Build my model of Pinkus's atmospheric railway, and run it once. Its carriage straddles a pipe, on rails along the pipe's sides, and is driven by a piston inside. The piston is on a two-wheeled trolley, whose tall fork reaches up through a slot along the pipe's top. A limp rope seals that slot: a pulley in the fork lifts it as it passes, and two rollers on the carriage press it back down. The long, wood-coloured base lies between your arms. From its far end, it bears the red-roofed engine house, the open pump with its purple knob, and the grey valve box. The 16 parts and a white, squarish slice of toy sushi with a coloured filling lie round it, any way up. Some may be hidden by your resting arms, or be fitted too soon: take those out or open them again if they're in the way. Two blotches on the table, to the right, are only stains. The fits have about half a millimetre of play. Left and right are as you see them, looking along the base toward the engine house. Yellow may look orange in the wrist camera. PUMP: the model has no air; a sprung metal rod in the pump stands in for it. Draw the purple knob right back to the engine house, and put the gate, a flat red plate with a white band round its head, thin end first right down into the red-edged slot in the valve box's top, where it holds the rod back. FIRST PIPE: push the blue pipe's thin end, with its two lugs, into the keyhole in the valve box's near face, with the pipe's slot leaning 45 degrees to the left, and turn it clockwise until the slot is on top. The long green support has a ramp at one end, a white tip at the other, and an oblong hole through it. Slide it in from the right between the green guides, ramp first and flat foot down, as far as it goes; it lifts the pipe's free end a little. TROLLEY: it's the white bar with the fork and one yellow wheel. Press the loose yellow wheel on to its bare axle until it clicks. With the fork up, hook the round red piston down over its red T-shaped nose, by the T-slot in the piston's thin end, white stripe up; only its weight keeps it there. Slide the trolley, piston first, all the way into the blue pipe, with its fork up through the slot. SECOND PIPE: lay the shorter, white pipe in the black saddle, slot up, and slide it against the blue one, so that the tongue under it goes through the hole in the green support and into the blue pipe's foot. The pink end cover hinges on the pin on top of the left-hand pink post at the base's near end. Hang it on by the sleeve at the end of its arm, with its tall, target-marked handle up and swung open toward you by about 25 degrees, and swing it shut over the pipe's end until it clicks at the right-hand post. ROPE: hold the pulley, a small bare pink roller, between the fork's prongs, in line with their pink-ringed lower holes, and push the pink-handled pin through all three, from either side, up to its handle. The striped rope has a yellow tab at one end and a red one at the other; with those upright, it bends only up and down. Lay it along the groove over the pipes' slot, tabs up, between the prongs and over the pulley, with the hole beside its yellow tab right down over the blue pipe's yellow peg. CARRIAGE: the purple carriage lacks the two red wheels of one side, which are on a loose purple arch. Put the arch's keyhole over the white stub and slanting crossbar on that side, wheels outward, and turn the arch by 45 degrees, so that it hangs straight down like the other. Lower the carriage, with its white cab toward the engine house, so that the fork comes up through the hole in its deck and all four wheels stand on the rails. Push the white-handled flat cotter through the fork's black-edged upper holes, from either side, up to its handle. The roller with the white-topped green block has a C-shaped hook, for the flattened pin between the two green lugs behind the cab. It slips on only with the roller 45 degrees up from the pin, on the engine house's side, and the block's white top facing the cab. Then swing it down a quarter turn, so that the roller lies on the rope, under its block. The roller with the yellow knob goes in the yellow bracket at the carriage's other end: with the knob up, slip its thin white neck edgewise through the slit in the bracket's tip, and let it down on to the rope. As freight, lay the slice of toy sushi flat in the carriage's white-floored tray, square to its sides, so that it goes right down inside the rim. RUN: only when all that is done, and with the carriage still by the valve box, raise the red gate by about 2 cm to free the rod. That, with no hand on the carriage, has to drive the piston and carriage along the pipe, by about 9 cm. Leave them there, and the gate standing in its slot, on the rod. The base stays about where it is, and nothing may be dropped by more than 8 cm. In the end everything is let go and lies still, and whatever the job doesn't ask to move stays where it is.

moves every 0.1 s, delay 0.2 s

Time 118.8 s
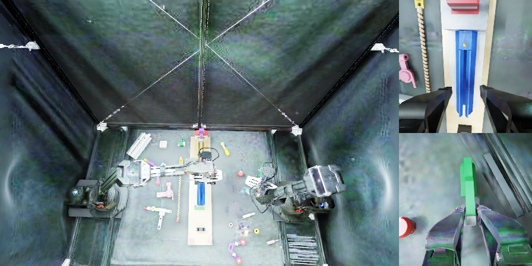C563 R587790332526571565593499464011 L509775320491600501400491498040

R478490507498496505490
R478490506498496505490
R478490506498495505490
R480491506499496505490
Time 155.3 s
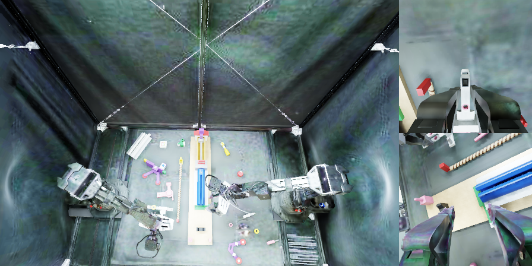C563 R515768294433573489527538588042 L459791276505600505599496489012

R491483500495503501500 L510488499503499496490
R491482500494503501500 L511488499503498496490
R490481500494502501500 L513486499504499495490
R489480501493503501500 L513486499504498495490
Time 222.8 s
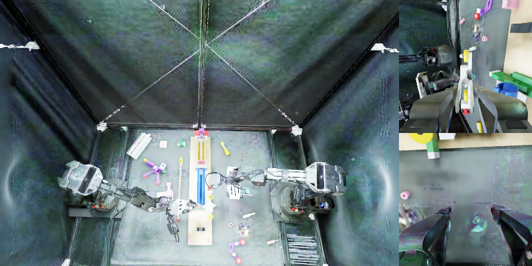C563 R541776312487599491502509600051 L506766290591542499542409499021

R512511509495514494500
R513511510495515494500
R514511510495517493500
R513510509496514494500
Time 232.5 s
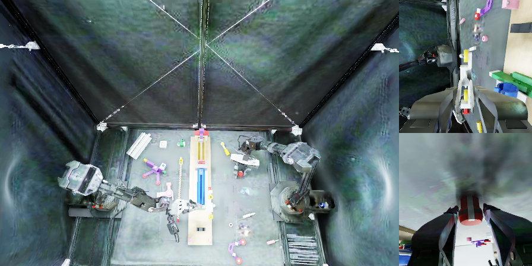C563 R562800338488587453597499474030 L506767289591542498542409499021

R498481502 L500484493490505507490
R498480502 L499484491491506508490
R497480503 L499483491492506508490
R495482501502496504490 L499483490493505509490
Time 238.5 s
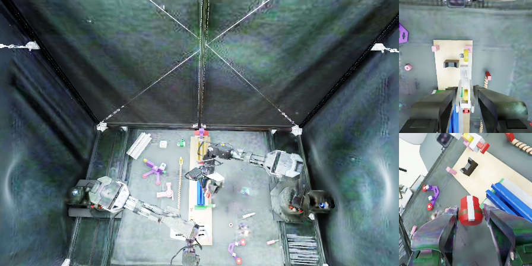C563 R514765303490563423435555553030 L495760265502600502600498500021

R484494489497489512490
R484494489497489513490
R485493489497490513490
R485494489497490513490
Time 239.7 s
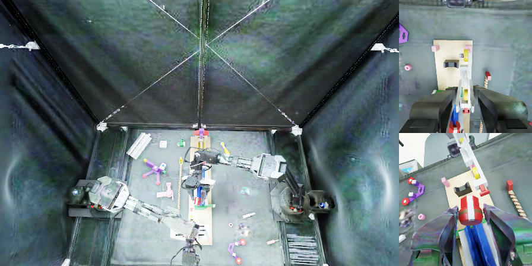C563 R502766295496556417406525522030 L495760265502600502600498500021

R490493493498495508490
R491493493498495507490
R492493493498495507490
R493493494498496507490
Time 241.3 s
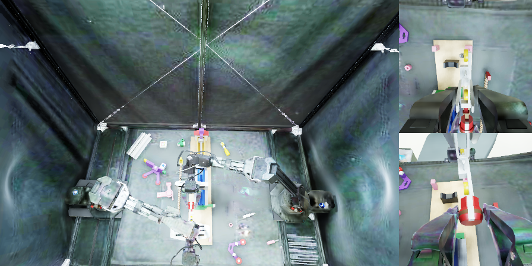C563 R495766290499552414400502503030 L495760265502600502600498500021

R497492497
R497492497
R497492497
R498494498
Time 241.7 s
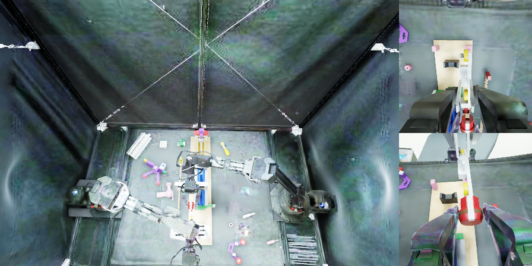C563 R495765290499551414400501502030 L495760265502600502600498500021

R499496499
hold
hold
hold
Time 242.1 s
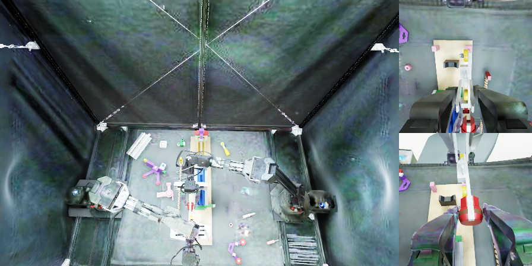C563 R494764290499550414400500501030 L495760265502600502600498500021

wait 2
R501501500
R501503500
R502504500
R502506500499499499490
R504508500
R504509500
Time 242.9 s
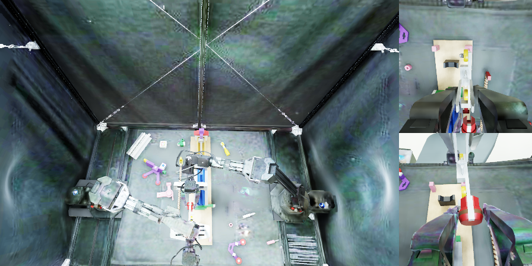C563 R494764290499550414400499501030 L495760265502600502600498500021

R504509500
R504510499499499497490
R503509500499500497490
R503507500
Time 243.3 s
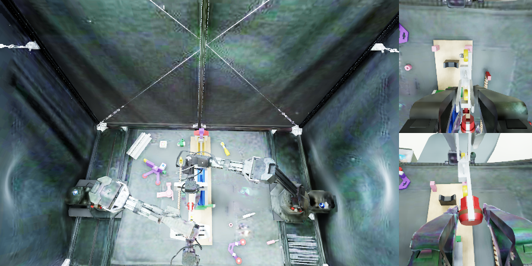C563 R495765289500550413400499500030 L495760265502600502600498500021

R502504500
R502505500
R502505500
R502504500
R501503501
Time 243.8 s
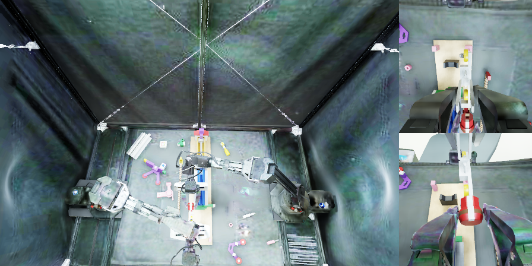C563 R495766289500549413400500499030 L495760265502600502600498500021

hold
hold
hold
hold
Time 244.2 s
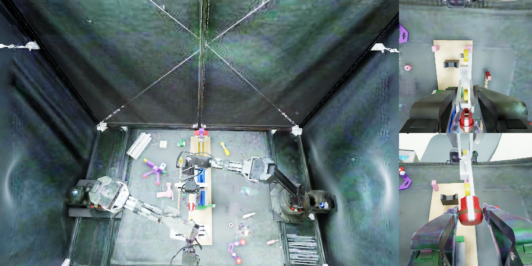C563 R495767289501549413400501499030 L495760265502600502600498500021

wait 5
R500501501
R500503501
R500505501
R500505500
R501505500
R500506501
R500507502
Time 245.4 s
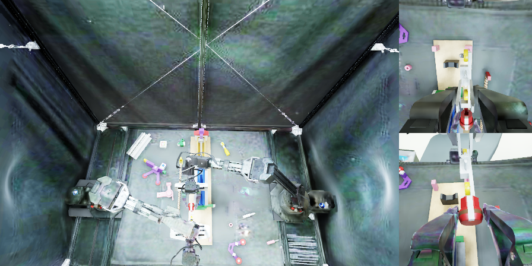C563 R495768289501549413400501499030 L495760265502600501600498500021

R501509501
R501510501
R500508501
R500507500
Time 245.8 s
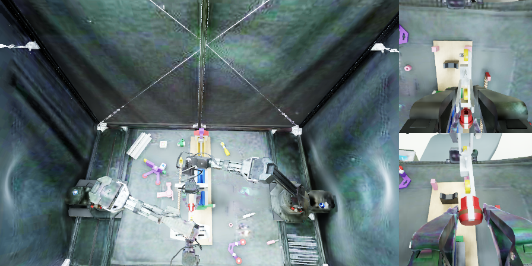C563 R495769289501549413400501499030 L495760265502600501600498500021

R500506501
R500506500
R500504500
hold
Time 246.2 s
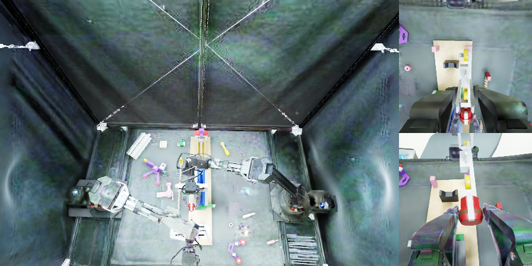C563 R495771289501549413400501499030 L495760265502600501600498500021

hold
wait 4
R500500500500500500520
R500500499500500500520
R500500500500500500517
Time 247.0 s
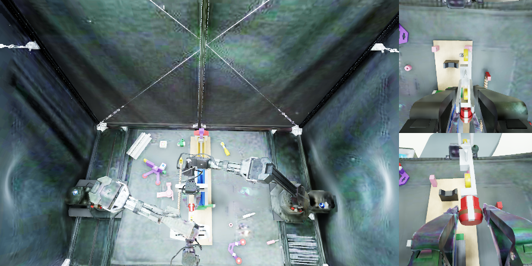C563 R495772289501549413400501500030 L495760265502600501600498500021

hold
hold
hold
hold
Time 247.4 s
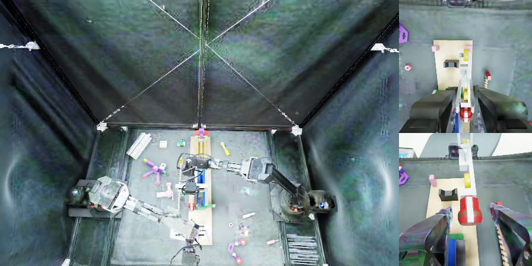C563 R495772289501549413400501500048 L495760265502600502600498500021

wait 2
R500498503
R500496506
R499494509
R498495511
R497494511
R497494510
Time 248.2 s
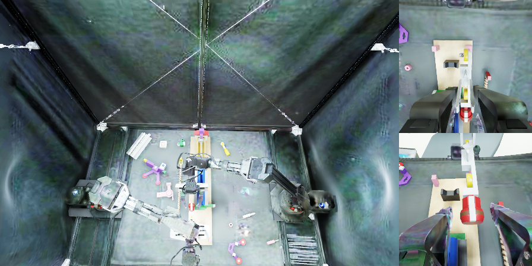C563 R496772290502548413400501499048 L495760265502600502600498500021

R497494509
R498495509
R497495509
R497495508
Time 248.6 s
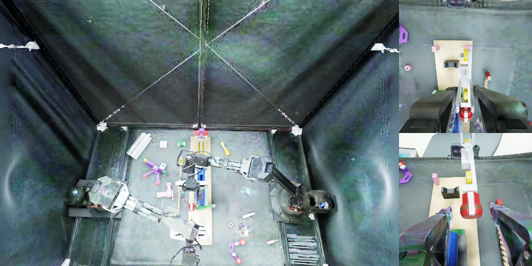C563 R496771292502548413400501499048 L495760265502600502600498500021

R497495509
R498494508
R498494508
R497494508
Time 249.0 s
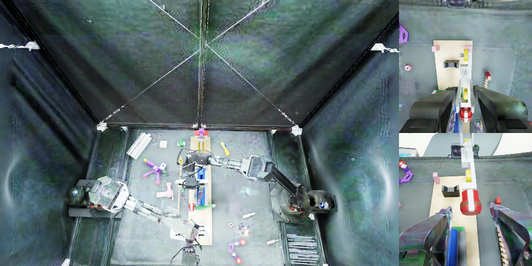C563 R496770294502548412400501499048 L495760265502600502600498500021

R497494508
R497495509
R498495509
R498496507
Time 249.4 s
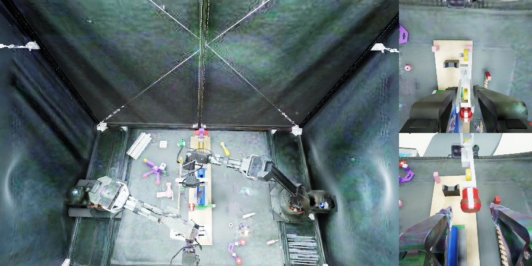C563 R496769296502548412400501499048 L495760265502600502600498500021

R497496504
R497497504
R498497504
R497497504
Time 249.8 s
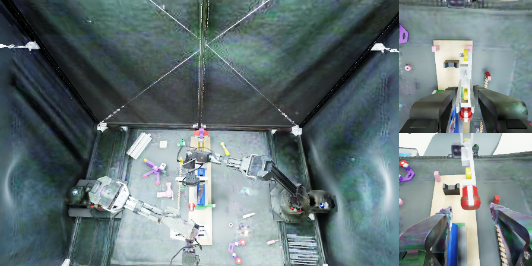C563 R496768297502548412400501499048 L495760265502600502600498500021

R498498503
R499499501
hold
hold
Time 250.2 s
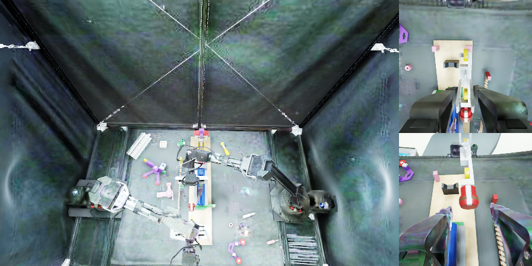C563 R496768297501549413400501499048 L495760265502600502600498500021

hold
R500500500502502500500 L503505499
R501500501503503499500 L506510499501500500490
R503500500504504498500 L509514497
R504498500505504497500 L510518497
R504497499505504497500 L510518496501501501490
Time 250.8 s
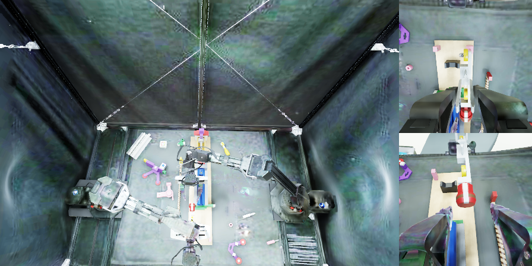C563 R495769298500551414400502502048 L496761265503600502600497500021

R504497498505504498500 L510518496
R504497497504504498500 L511517496
R504497497505504498500 L511518496
R504498497505504498500 L510518496501501501490
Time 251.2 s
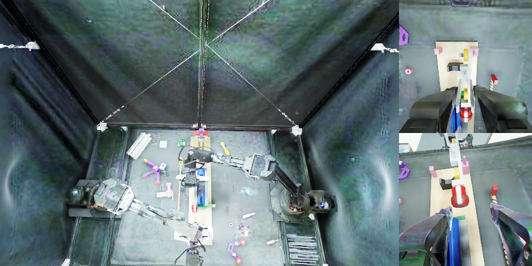C563 R496769299497555417400506508048 L499766264502600503600498499021

R505497497505504498500 L510518496
R505498496504503498500 L510518496
R505498495504503498500 L511517497501500501490
R504499495505503498500 L511518497
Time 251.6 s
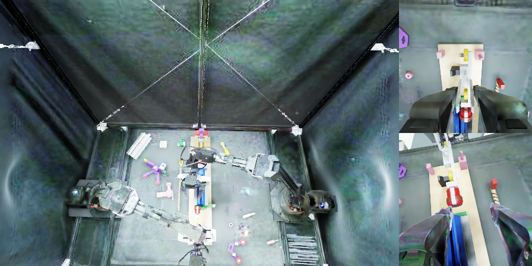C563 R497769300494560420401508514048 L502771263502600503600498499021

R504498495505503498500 L510517496
R507500495509507497500 L506512498
R509500496513511496500 L503507499
R510501497516513497500 L502504499
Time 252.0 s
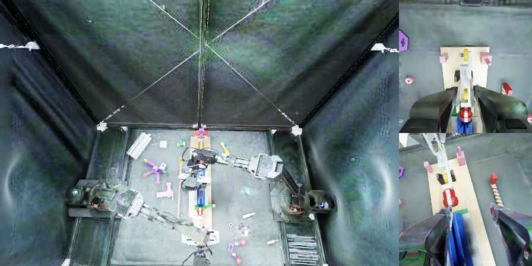C563 R497770300491565424403511520048 L505775262501600504600499498021

R512503496517513498500 L501504499
R512503497517514499500 L501503500
R513505497517514500500 L501503500
R513505498517514502500 L501503500
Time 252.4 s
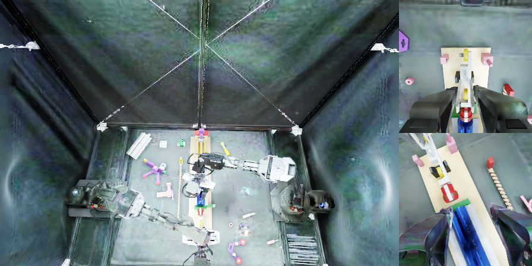C563 R500771300483578440408510538048 L505776261501600504600499498021

R513505498517514503500 L500502499
R514506498517514505500
R514506499517514506500
R516507499516513509500
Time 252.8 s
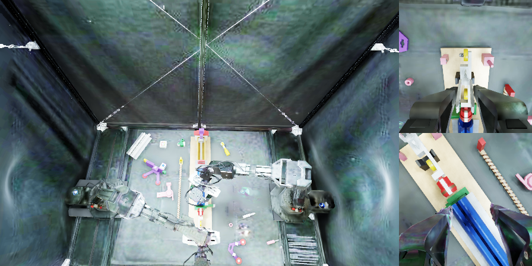C563 R504772300472588461418499557048 L506777261501600504600500498021

R516507499515512511500
R517507500513511513500
R516508499512510515500
R512507499508506511500
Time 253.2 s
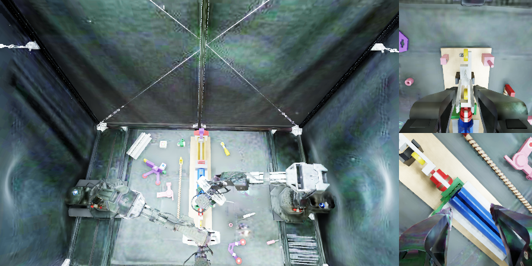C563 R509773301458589484431480569048 L506777261501600504600500498021

R512507498506504512500
R515508499504504513500
R513507498503503512500
R514508497501502513500
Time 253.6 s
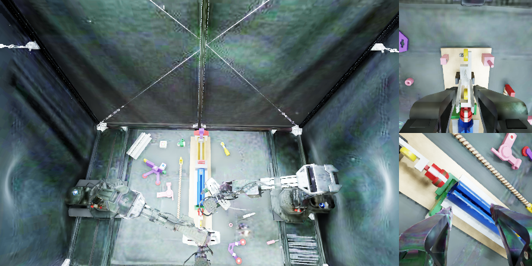C563 R513774302443582497443463574048 L506777261501600504600500498021

R516510497499502514500
R515509497498501513500
R515508497496501513500
R515509497493502512500
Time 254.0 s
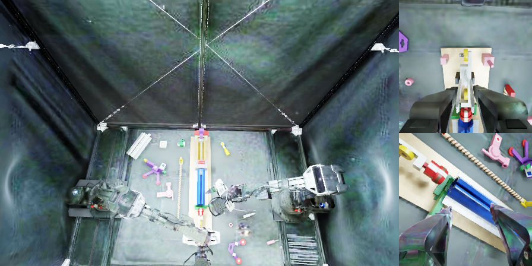C563 R517776302430571500454455577048 L506777261501600504600500498021

R514509498492501511500
R515509499491500509500
R514509499491499508500
R514509498490499506500
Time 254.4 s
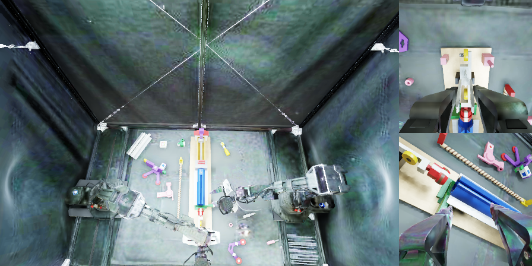C563 R520776301420559497464456582048 L506777261501600504600500498021

R512510497492499504500
R512511497492499502500
R512512496491499502500
R512512497490499501500
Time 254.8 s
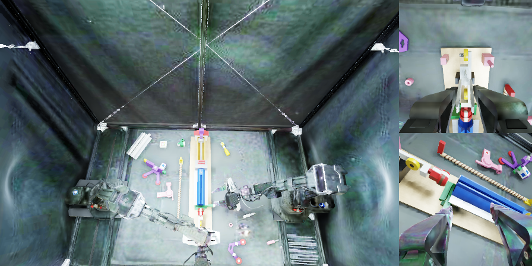C563 R523776302414551492469462587048 L506777261501600504600500498021

R512511497491499501500
R511511497493499500500
R511511496493499500500
R511511496492499500500
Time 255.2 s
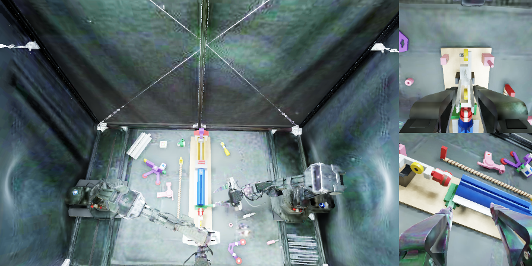C563 R525777302412546487471470591048 L506777261501600504600500498021

R511511496491499500500
R511511496490499499500
R512511496490499499500
R510509495493499499500
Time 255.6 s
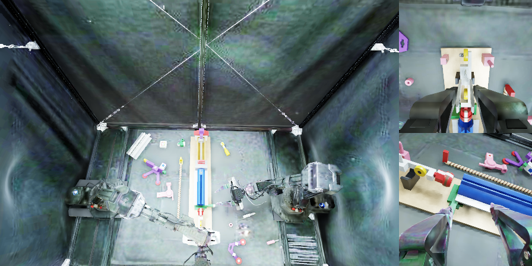C563 R527778302411542483472478593048 L506777261501600504600500498021

R510510495493499499500
R511510495491499498500
R511510496489499498500
R512510496489499499500
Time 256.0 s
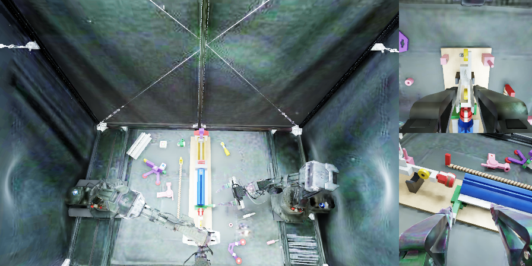C563 R528778302410539480473486595048 L506777261501600504600500498021

R511510495491499499500
R510509495494499498500
R508508494497498498500
R507508495498498497500
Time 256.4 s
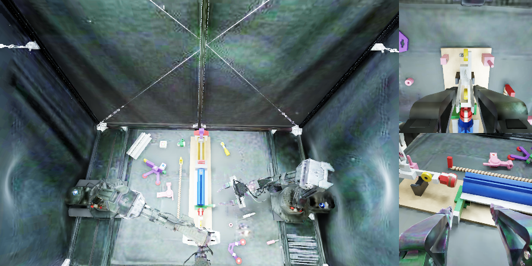C563 R529779302409535477474495596048 L506777261501600504600500498021

R507508495498499497500
R507508495
R506507496
R503503497
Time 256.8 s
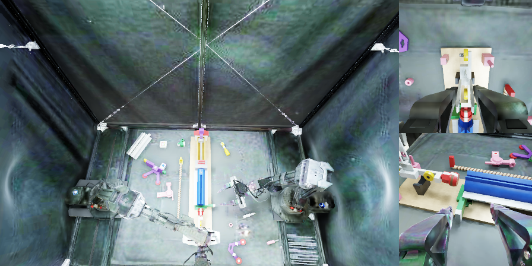C563 R530780302410536476473497596048 L506777261501600504600500498021

R502502498
hold
hold
hold
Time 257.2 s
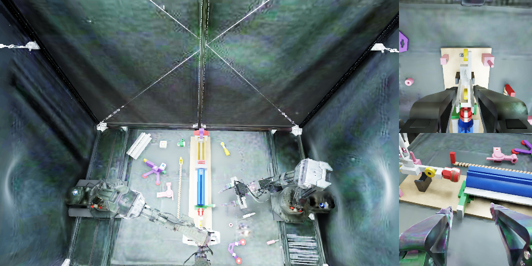C563 R531781301410537476473498596048 L506777261501600504600500498021

hold
R500499497506500501500 L500501506
R500498495512501501500 L499502510499501499490
R501497493512501501500 L499502513
R501496493514503502500 L500497512
R501496494517504502500 L500494508
R501496491518504501500 L500495504
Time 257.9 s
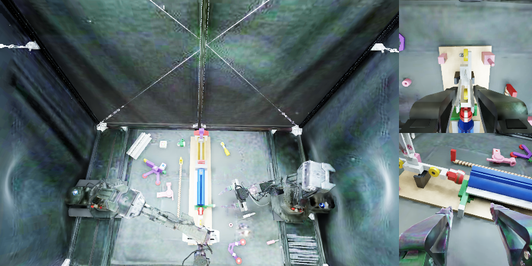C563 R532781300410539481474486595048 L506779263500600504600500497021

R501496492517505501500 L500495502
R501497496511504501500 L500495503
R501499496510504501500 L500494503
R500499498511505501500 L500496503
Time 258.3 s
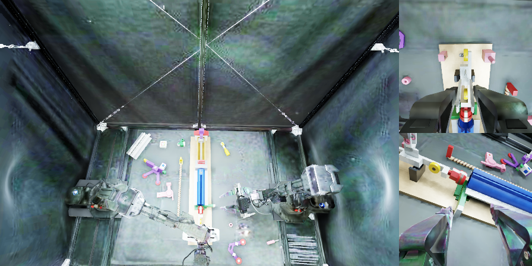C563 R532780296409540492476464590048 L506779264501600504600499497021

R501499494511503501500 L500498502
R501499495510503501500
R500499497510503501500
R499500495509503501500
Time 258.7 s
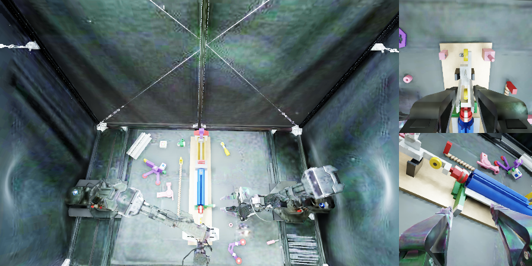C563 R532780295408540501480450584048 L505778264501600504600499498021

R498499495508502502500
R497498495508502502500
R495497495508503502500
R495497494509503502500
